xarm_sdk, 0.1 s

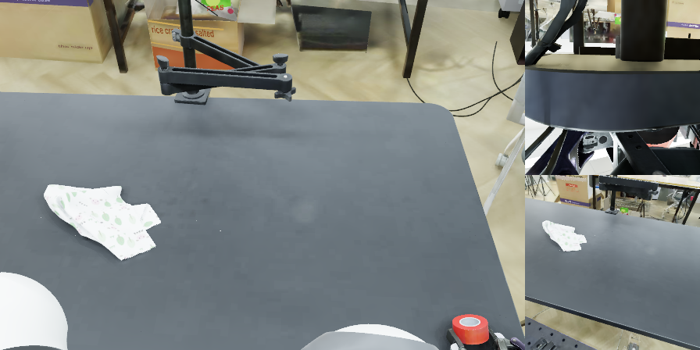R 343 -529 19, 91 38 -18, -38 92 0, 52. Camera -120 -271 794, 70 10 -71, 14 -99 0
arm.set_servo_cartesian([342.9, -528.6, 19.5, -178.5, 79.4, -155.9])
arm.set_gripper_position(501)

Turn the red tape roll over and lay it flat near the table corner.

arm.set_servo_cartesian([342.8, -528.3, 19.3, -178.4, 79.4, -155.7])
arm.set_gripper_position(184)
